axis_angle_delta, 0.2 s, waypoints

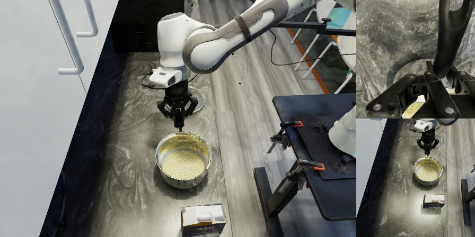R 671 2 101, -4 28 -96, -100 -9 2, 23. Camera 697 523 739, -3 -65 -76, -100 5 0

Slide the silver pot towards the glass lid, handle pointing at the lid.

position: 0.8 -0.6 -0.2; rotation: -0.37 -0.33 0.87 3.3; gripper: 0.0
